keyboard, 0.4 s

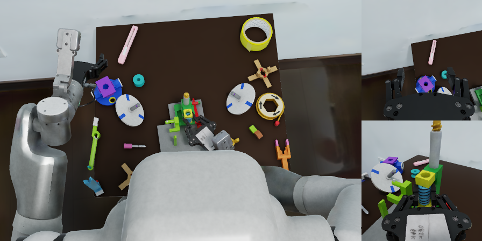R 26 1187 354, -63 1 78, 78 -1 63, 19. L -228 987 447, 6 59 81, 100 2 -9, 70. Camera 1291, 0 96 28, 100 0 0

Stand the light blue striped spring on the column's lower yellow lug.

R> a1 f2 w4 x13
